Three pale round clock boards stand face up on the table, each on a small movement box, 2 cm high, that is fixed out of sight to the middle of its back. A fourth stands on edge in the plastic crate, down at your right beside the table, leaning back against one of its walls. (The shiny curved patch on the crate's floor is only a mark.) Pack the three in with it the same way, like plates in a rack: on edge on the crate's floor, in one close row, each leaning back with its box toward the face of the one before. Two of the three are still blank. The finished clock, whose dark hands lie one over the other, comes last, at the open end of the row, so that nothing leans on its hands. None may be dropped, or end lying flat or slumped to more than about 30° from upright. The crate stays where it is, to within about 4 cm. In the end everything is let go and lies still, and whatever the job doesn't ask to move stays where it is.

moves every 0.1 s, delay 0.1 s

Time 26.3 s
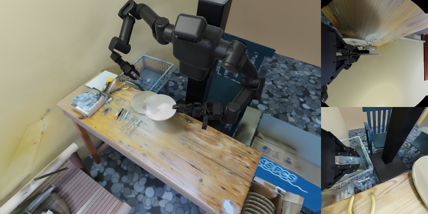C548 R457755555552583520430555454028e459646599 L519721449401500512500400500007e643707489

R508482470500514490500
R509483468500514490500
R509483469500514490500
R509483469499514490500
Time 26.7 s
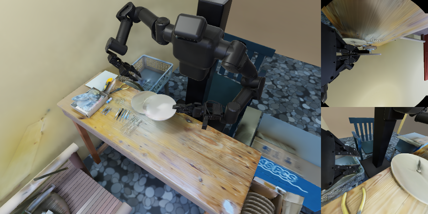C548 R462748543567574508432566468031e456649596 L519721449401500512500400500007e643707489

R509483469499514489500
R509484469499514489500
R508485469499514490500
R507486469499514491500
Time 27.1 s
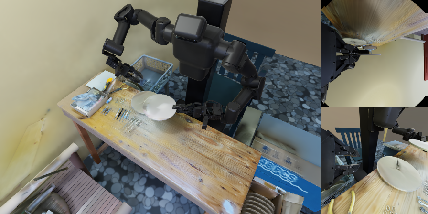C548 R467740531579561492439577481031e453652594 L519721449401500512500400500007e643707489

R507487468499514490500
R507487468499515490500
R507487468499515490500
R507488468499514490500
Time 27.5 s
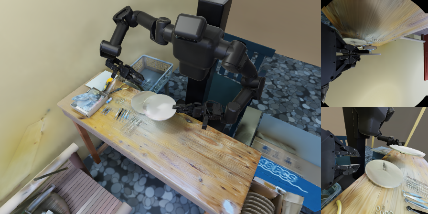C548 R471734518584548474449586492031e451654591 L519721449401500512500400500007e643707489

R507489468499514490500
R507489469498514490500e500510498
R508490469498514489500e501511499
R508490467498514489500
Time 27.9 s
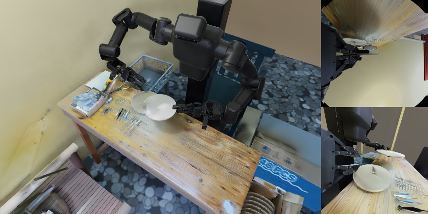C548 R474728504583533456462593499031e450657590 L519721449401500512500400500007e643707489

R507491467499513489500
R507492468499513489500
R508493469499513489500
R505497483499507494500
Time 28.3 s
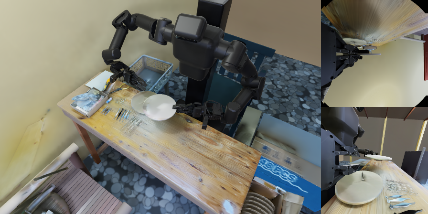C548 R478724490577518439479598502031e449659588 L519721449401500512500400500007e643707489

R505499485499505494500
R506496479499507493500
R506498481500507493500
R505499490500504496500
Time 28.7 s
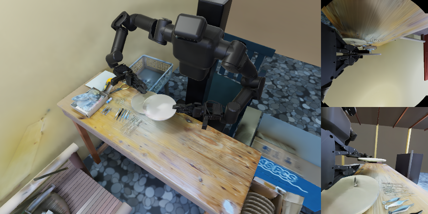C548 R479722482571509431489599502031e447659586 L519721449401500512500400500007e643707489

R504500492500503497500
R504498489499503496500
R505499490499503496500
R504499493500502497500e499502498
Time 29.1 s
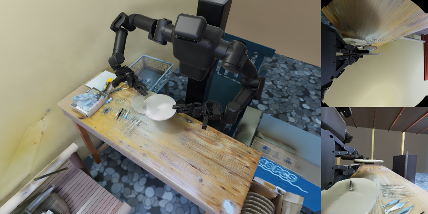C548 R480721478568505427494600501031e446659585 L519721449401500512500400500007e643707489

R504498494500502497500e500503499
R502498493499502498500
R503499494500502498500
R503499494500502498500
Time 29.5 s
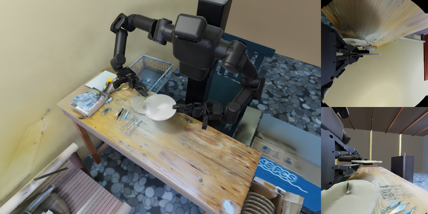C548 R481720475565501424498600500031e445660584 L519721449401500512500400500007e643707489

R503500495
R503500498
R502500499
hold
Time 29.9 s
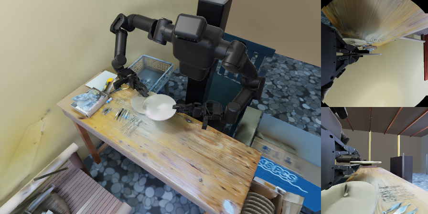C548 R482720474564500423500600500031e444659582 L519721449401500512500400500007e643707489

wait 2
R505501494500500499500
R509502489
R509501493
R508501495
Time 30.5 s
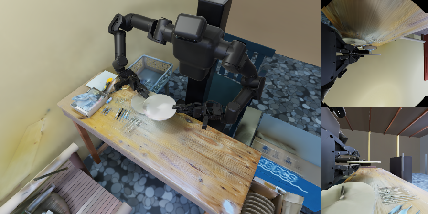C548 R483720471564500423500600500031e441656577 L519721449401500512500400500007e643707489

R507500493
R510502495
R509503497
R507501497
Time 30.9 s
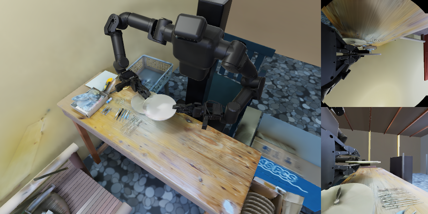C548 R485721468564500423500600500031e435650568 L519721449401500512500400500007e643707489

R506500497499500499491
R505500496499500499491
R506501496500499499493
R505500497
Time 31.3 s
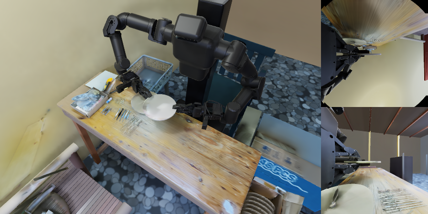C548 R487721466564499423501600500025e434649564 L519721449401500512500400500007e643707489

R503499499500500500477
R501499500500500500477
R500500500500500500485
R500500500500500500494
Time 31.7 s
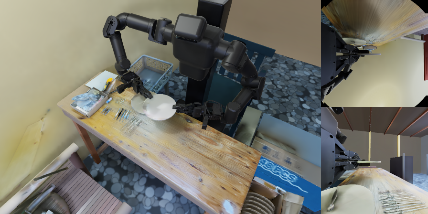C548 R488721466564499423501600500007e433649562 L519721449401500512500400500007e643707489

R500500500500500500494
R500500500500500500494
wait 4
L500501500500500500534
L500501501500500500534
L500500500500500500529
L500500500500500501512
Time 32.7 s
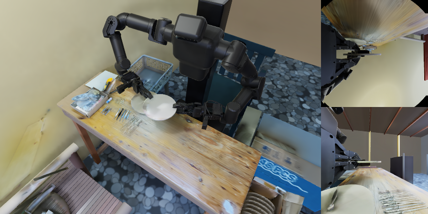C548 R488721466564499423501600500007e433649562 L519721449401500512500400501033e642707489

hold
hold
hold
hold
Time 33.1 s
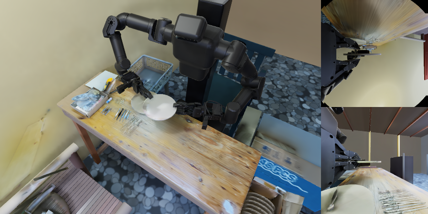C548 R488721466564499423501600500007e433649563 L519721449401499512501400500040e643706489

R498500505500499500494 L507500499
R496499509501497501494 L514500498
R490500520501493503494 L521501497
R485501528501489505494 L524501497
R483500526501490505494 L523501497
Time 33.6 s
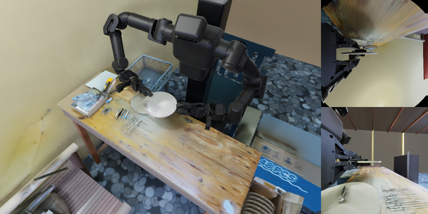C548 R487722473571503429498600502007e435649567 L525721448401499512501400500040e646704490

R484498524499489505494 L528501496
R486500529499487505494 L535501496
R487504532500486506494 L537503495
R489505534501485506494 L534504495
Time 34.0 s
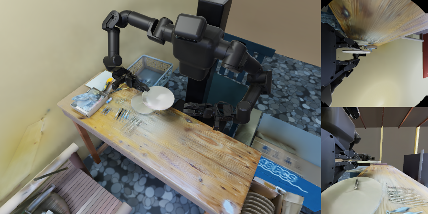C548 R482722485582508443491600501007e435646569 L536720447401498513502400500040e651698491

R489505534501485506494 L528503496
R489505534500485506494 L523502496
R489505534500485506494 L516501497
R489505533500486507494 L511501498
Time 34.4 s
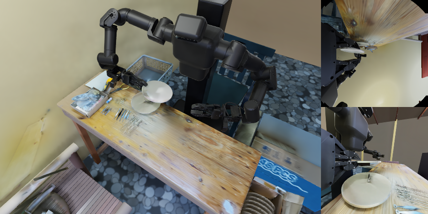C548 R479725500592516463482598498007e434640564 L546721445401499512501400500040e655694492

R488505533500486507494 L506501500
R488505533500486507494e501490498 L503501500
R488506533500486507494e501490499
R488506532500487507494
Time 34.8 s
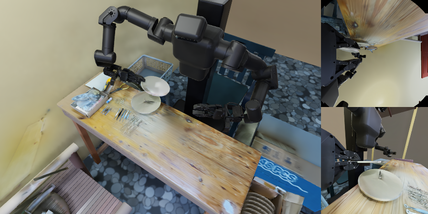C548 R474728514595525483473596493007e434636562 L548721445401499512501400501040e656692492

R487507533500487508494
R487507534500487508494
R488506533499486508494
R489507533499486509494
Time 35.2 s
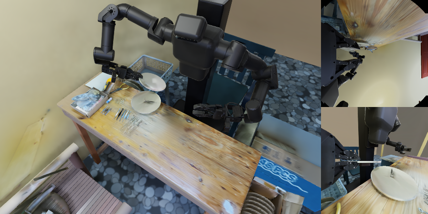C548 R469731527593537501464592486007e434631561 L549721445401499512501400501040e656692492

R489509533499487509494
R488510533499488509494
R488511532498488510494
R488511532498487510494
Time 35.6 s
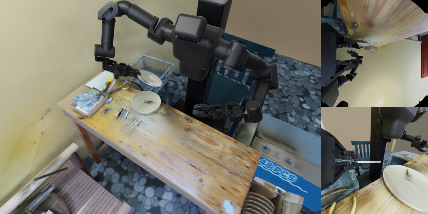C548 R464736541585549518455586476007e435626560 L549721445401499512501400501040e656692492

R489512532498488510494e505489504
R489513531498488510494e505489505
R489514530496489511494
R489515530496489511494
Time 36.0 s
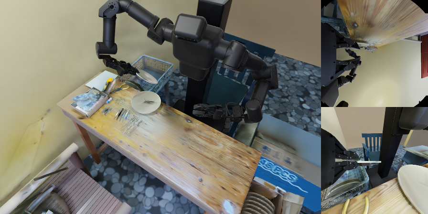C548 R459742553572562530448577464007e437621560 L549721445401499512501400501040e656692492

R490516531496489511494
R491517530496489511494
R492518529495490510494
R493519529494490510494
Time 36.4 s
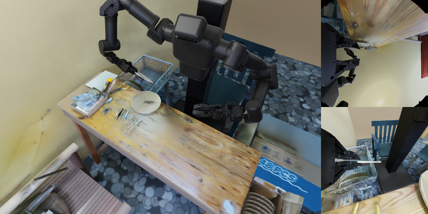C548 R454750565555576536443565449007e439618560 L549721445401499512501400501040e656692492

R494520529494490510494
R495520528494491510494
R496522527492491510494
R497524527492491510494
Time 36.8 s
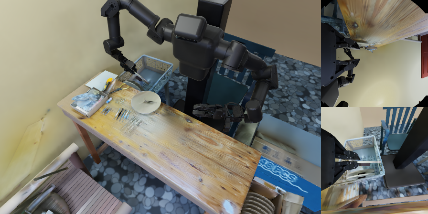C548 R449759575536587534443549434007e439617562 L549721445401499512501400501040e656692492

R500525527492492509494
R501526526492493509494
R503515519496497504494
R503514516496497503494
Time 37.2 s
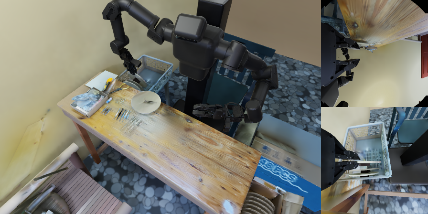C548 R448769584521594526446533423007e439621565 L549721445401499512501400501040e656692492

R497517514494495506494
R501517518495496505494
R502509512497498502494
R501508510498498502494
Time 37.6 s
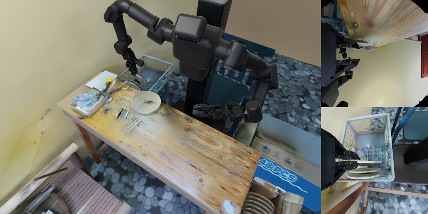C548 R448775588513597519449523417007e438626568 L549721445401499512501400501040e656692492

R499509508497498503494
R501509510497499502494
R500507509498499502494
R500506508498499502494
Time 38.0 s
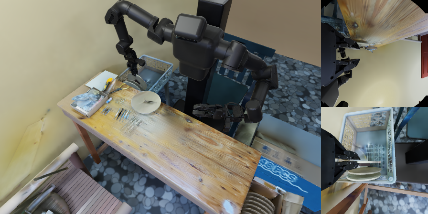C548 R448779590510598515450517415007e438630570 L549721445401499512501400501040e656692492

R501505506498499501494
R501504507499499501494
R500505506499499502494
R500505506499499502494
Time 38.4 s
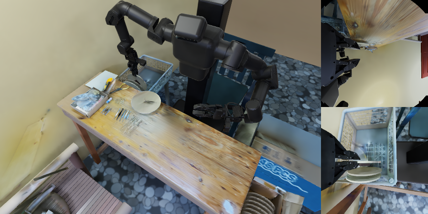C548 R448781591507599512452514414007e438632571 L549721445401499512501400501040e656692492

R500502505
R500500504
R499500503
R499499503
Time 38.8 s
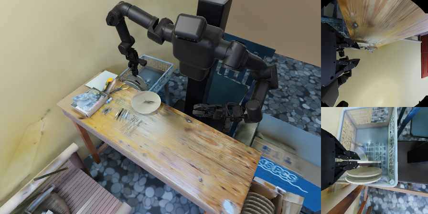C548 R448782592506599511452512413007e438633572 L549721445401499512501400501040e656692492

R499499503
R499499503
R499499502
hold
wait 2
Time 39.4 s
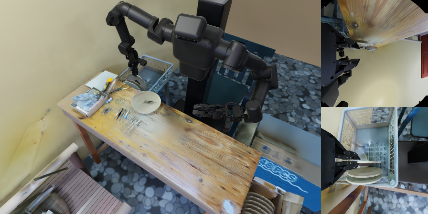C548 R448782593506599511452513413007e438633572 L549721445401499512501400501040e656692492

hold
R500502498
R500503496
R500504494
R499505493500499499494
R499505492
R498505493
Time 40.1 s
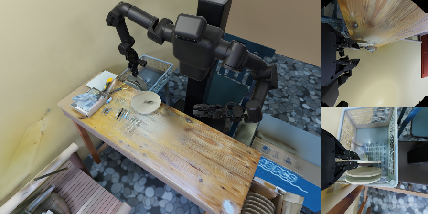C548 R448783591507599511453513413007e438634572 L549721445401499512501400501040e656692492

R499505493
R499505494
R499505494
R498505495
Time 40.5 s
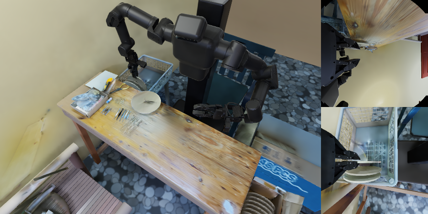C548 R448785590507599511453513413007e438635573 L549721445401499512501400501040e656692492

R498506494501500500494
R498504495
R499503495
R500503498
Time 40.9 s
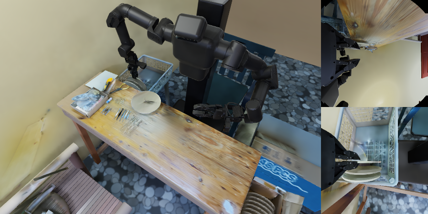C548 R447786589507599512453514413007e438636573 L549721445401499512501400501040e656692492

R500504498
R499504498
R499504498
R499504498
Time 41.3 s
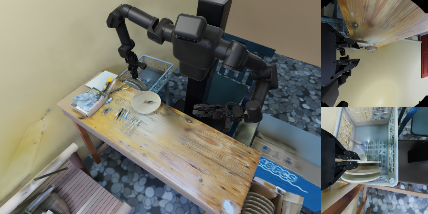C548 R447787589507599512453514413007e438637573 L549721445401499512501400501040e656692492

R499503498
R500500500
hold
R500499500
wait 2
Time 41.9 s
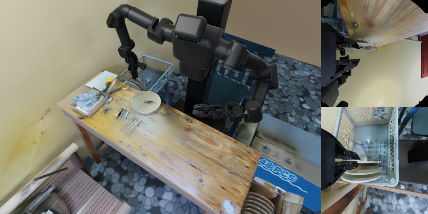C548 R447787589507599512453514413007e438637574 L549721445401499512501400501040e656692492

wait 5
R500500499500500500514
R500499499500500500508
R499495498500500500506
R498491498
